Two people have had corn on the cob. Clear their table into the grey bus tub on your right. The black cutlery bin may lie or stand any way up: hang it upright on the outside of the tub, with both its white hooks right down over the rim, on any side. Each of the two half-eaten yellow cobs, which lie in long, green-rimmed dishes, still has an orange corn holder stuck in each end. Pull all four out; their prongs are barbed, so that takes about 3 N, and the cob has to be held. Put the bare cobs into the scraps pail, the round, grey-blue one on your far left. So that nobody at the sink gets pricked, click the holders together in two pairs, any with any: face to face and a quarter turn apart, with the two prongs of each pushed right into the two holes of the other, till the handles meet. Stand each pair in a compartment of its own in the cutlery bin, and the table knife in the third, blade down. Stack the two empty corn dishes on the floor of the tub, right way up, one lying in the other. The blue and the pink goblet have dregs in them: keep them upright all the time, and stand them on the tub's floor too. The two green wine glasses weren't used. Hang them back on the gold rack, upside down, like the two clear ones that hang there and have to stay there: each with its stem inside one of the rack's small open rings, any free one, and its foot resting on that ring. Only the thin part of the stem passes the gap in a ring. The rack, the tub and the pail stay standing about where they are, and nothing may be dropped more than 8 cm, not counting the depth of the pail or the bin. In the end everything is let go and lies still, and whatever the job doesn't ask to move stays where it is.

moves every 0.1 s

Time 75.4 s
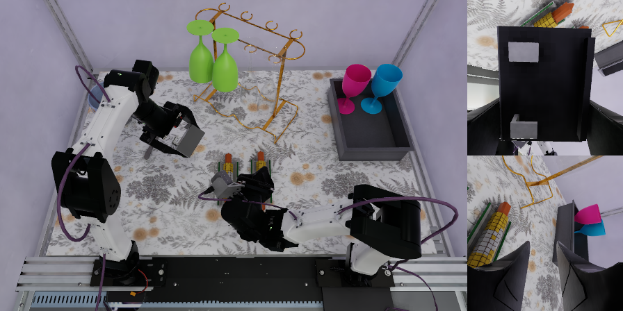C560 R517700356496513599547413514030 L470690371547588502549472582080

R465501485506496485500 L530496488482489488490
R472502488504497488500 L524497488484492490490
R473500489504498488500 L525499488483491490490
R471498490505498489500 L525500490483491489490
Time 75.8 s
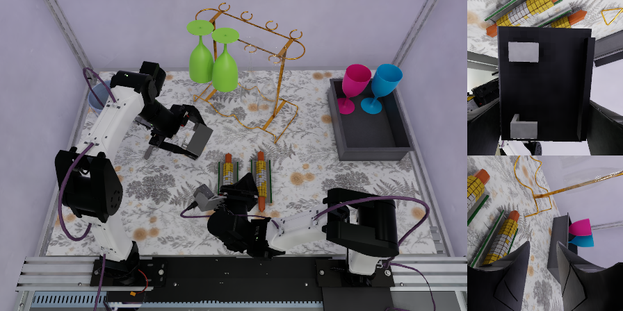C560 R507702352490511599537408514030 L476688370554584498543475587080

R463501487505496486500 L529502490481490488490
R472505489504497488500 L524502490484492490490
R472504490504497487500 L524501491484491490490
R470502492505497487500 L524501492484491490490
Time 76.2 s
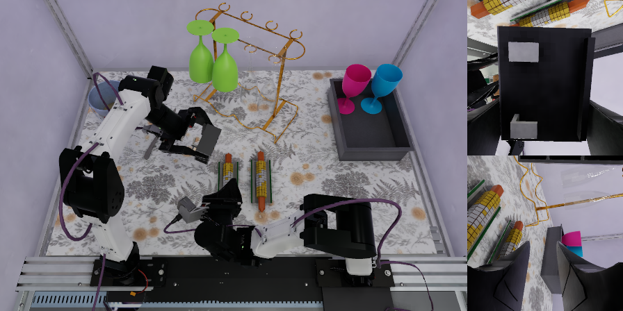C560 R496702348485508599525404512030 L483688369562579494534480592080

R463503490505496486500 L526500492483491489490
R471504491504496488500 L522498492486492491490
R477503498503497489500 L518497492487493491490
R480501505503497491500 L515497493488494492490
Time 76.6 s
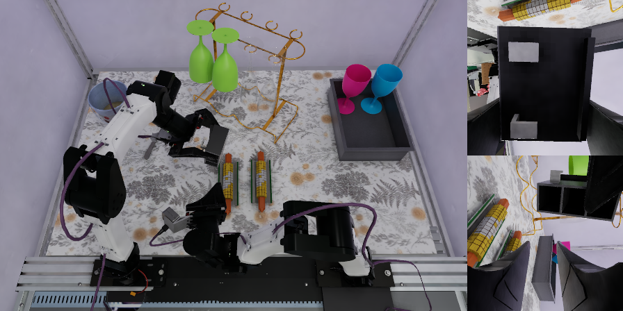C560 R487703345480506598514401509030 L488689368567574492527486595080

R482502507502498493500 L512497492489495493490
R488504512502498494500 L509495492491496495490
R495505514501498496500 L506496492492497496490
R498503517 L504496492493498497490
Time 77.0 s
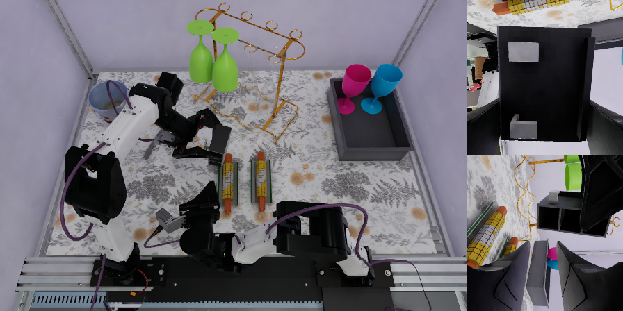C560 R483702346478505598510401507030 L490689369569572492524488596080

R500504518 L503496491494499497490
R501505517 L503497491494499497490
R500506513 L502497491494499497490
R501507513 L501497493496500498490
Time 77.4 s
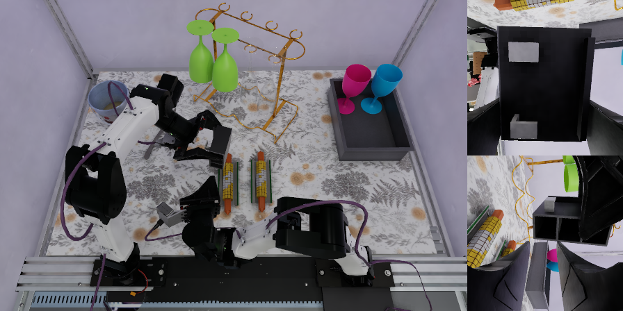C560 R483702349478504598510401507030 L491689368571570490523491597080

R501507513 L500496495
R502507513 L500496496
R502508511 L500497497
R502508508 L499497498
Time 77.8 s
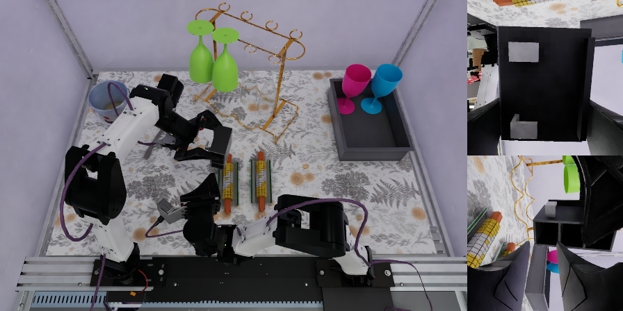C560 R483701351478504598511401507030 L491689367572569489523491597080

R501508506 L499499499
R501508506
R502508506
R502508505
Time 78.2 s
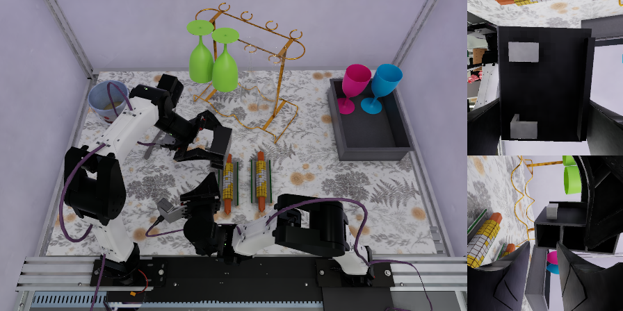C560 R483702352478504597510401507030 L491688367572569489523492597080

R502508504
R501506501
R501503500
hold
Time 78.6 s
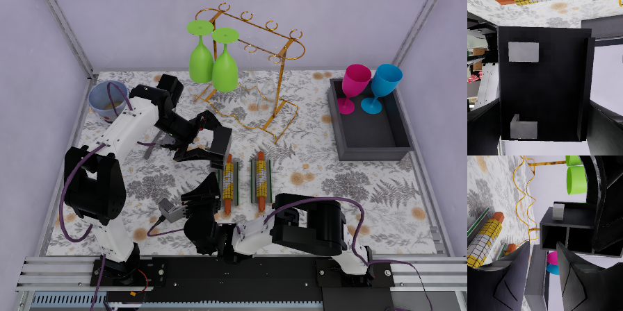C560 R483704353478505597508401507030 L491688367572569489523492597080

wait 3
L499500499499500501490
L499501497498500501490
L497501492494500502490
L496502488492500503490
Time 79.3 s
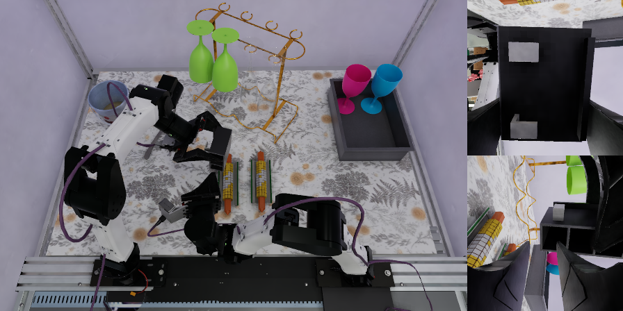C560 R483704353478505597508401507030 L491688366571569487523495597080

L496502488492500503490
L496501488493500503490
L496501489493500503490
L496501489493500503490
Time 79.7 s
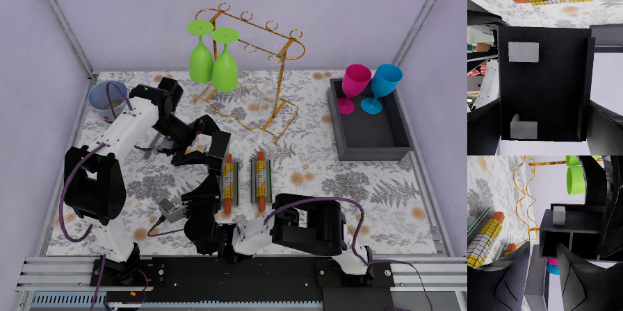C560 R483704353478505597508401507030 L490689363570569482523502597080

L496501489493500503490
L496501490493500503490
L496501490494500503490
L497500492495500502490
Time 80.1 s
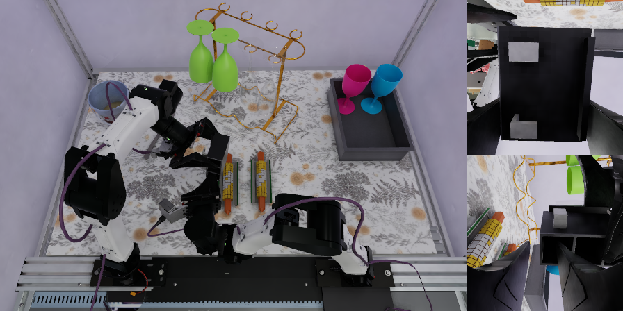C560 R483704353478505597508401507030 L489689360569569479523508597080

L498500495497500502490
L498500496
L499500497
L499500498
L499501498
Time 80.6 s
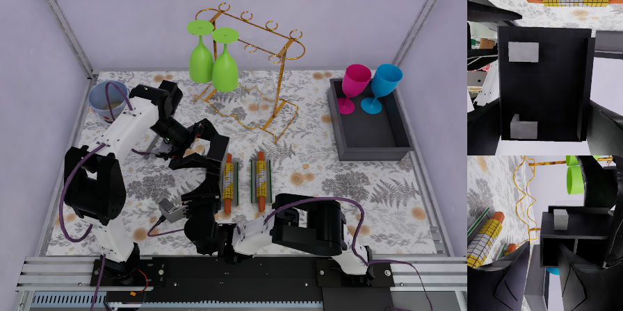C560 R483704353478505597508401507030 L489689360568569477523509597080

L499500498
hold
hold
hold
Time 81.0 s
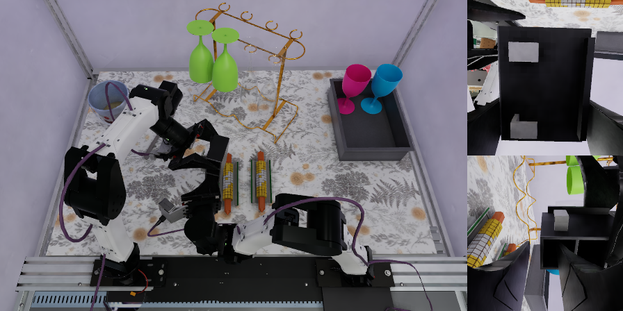C560 R483704353478505597508401507030 L489689359568569477523510597080

hold
hold
R500499500500500501470
R500499500500500501470
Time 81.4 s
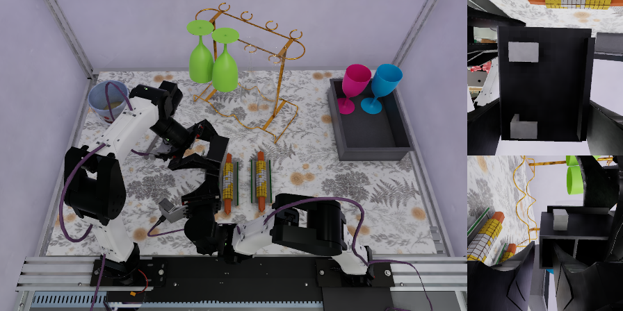C560 R483704353478505597508401507018 L489689359568570477523510597080

R500499500500500501481
hold
hold
hold
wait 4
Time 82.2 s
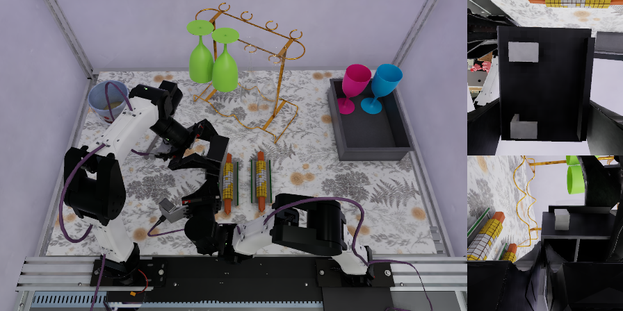C560 R483704353478505597509401507003 L489689359568570477523510597080

L500501501500500500514
L500501501500500500512
L500501501500500500511
hold
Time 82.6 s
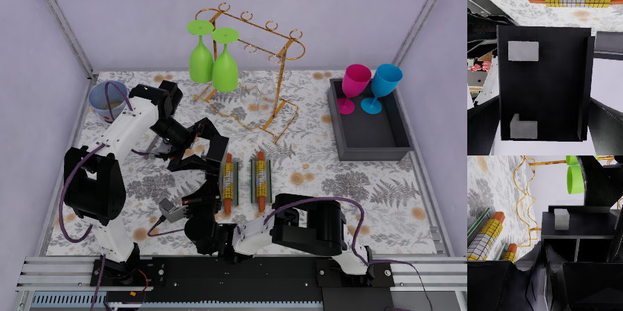C560 R483704353478505597509401507003 L489689359568570477523510597090

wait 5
L495499502
L491498503
L480494506
L470492508
L468493508
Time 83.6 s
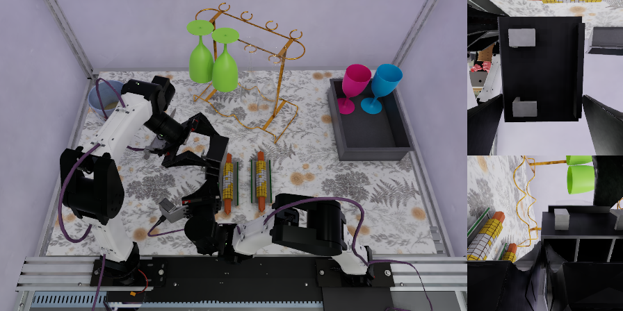C560 R484704353478505597509401507003 L484684361569570480522506597090

L473498504496501501500
R507499500500501501497 L485505499495502501500
R515498500499501501497 L493508497494502501500
R529497500498503503497 L496508498495502501500
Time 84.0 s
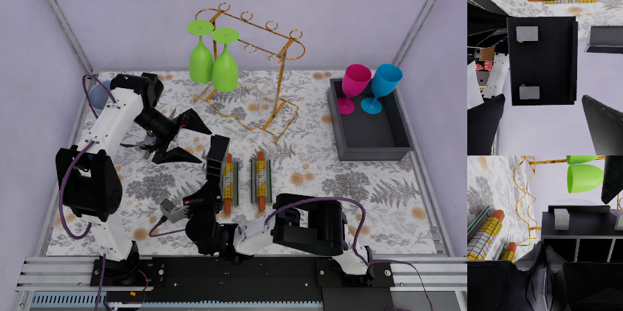C560 R485704352478506597508401508003 L480683362569570480523506597090

R542496500496504504497 L496508499495501501500
R546495501495505506497 L497508500496500501500
R548496501493506507497 L497509501496500501500
R549499501492507507497 L497508501496500501500
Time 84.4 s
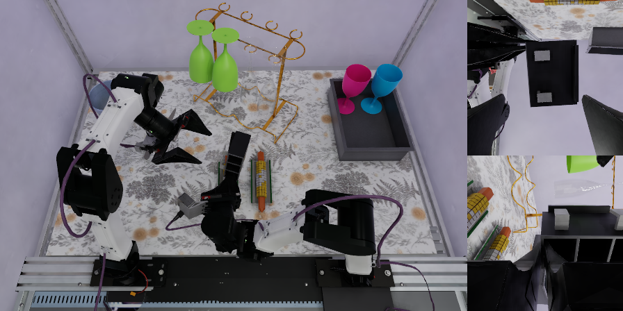C560 R498700353481509598514402512003 L480684362568570478523508597090

R550503500490507505497 L497506501497500501500
R539508500492506503497 L498503500
R540510500489506502497 L500501499501501501500
R542512500487507502497 L502501499502502501500
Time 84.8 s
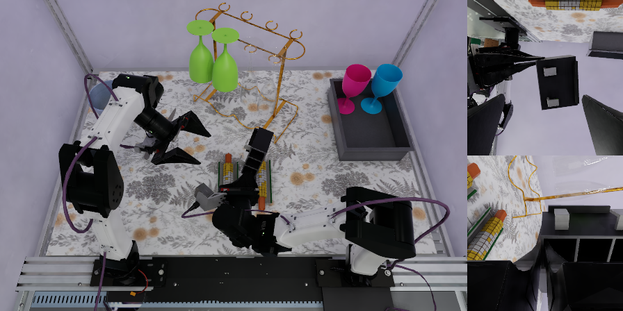C560 R508696353485514598522404517003 L479685362567570476523510597090

R549512500485508502497 L502502499503503501500
R555510500484510505497 L505506500507507503500
R556512499483511505497 L507509501510511505500
R548515498484510503497 L507510502511512505500
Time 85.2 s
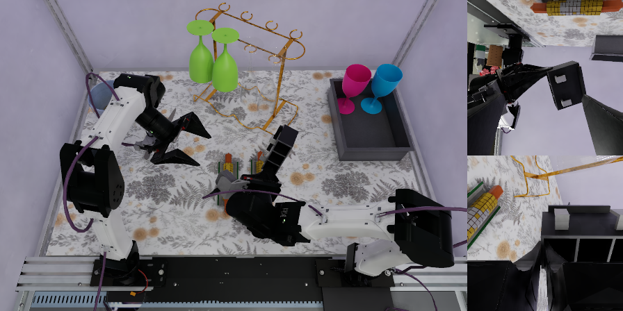C560 R524695355492528596533410529003 L479687362564573475528508596090

R547516498483511504497 L510512503514514506500
R547514499482512506497 L509515504516516507500
R536510499485510505497 L508512505515513506500
R536504500486511508497 L509514507517515507500
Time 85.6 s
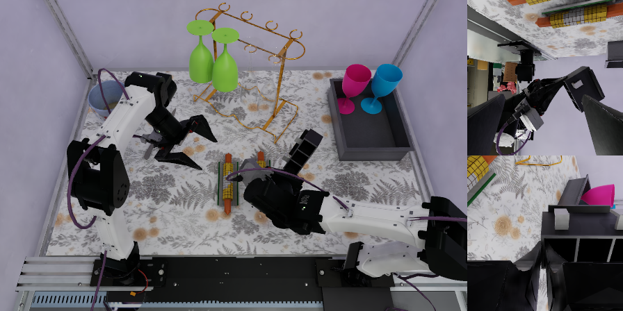C560 R538697356500543590542418539003 L481690361555579475541501591090

R535502501485512510497 L509516507518516507500
R540503503483514512497 L511518508521519509500
R543502504483516514497 L512520509522521509500
R539503502483515515497 L512520510523521509500
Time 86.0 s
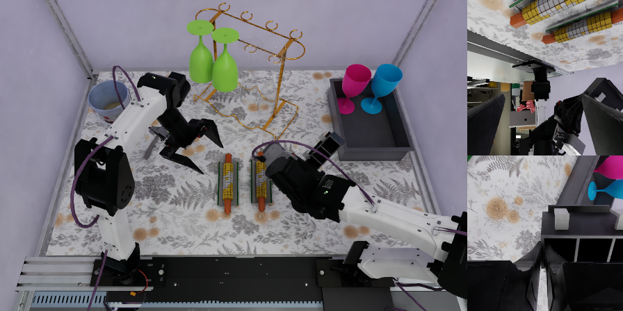C560 R551696358506556583559431542003 L484695360544587477557493582090

R536504501483515515497 L511520512523521509500
R533505502483514516497 L511520513524521509460
R530504502484514517497 L511519514524521509460
R528504503485514518497 L512519514524521509470
